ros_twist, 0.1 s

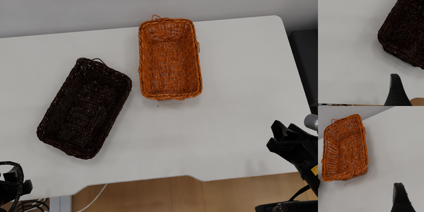R 175 -291 345, 82 5 -57, -18 -92 -34, 31. L 155 303 306, 67 1 -75, 3 -100 2, 39. Camera 10 -6 949, 37 -4 -93, -11 -99 0

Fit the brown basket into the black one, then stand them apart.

right_twist: {linear: {x: 0.130, y: -0.001, z: -0.041}, angular: {x: 0.47, y: -0.05, z: -0.27}}
right_gripper: {position: 0.031}
left_twist: {linear: {x: 0.128, y: -0.019, z: -0.062}, angular: {x: -0.15, y: 0.14, z: 0.06}}
left_gripper: {position: 0.038}
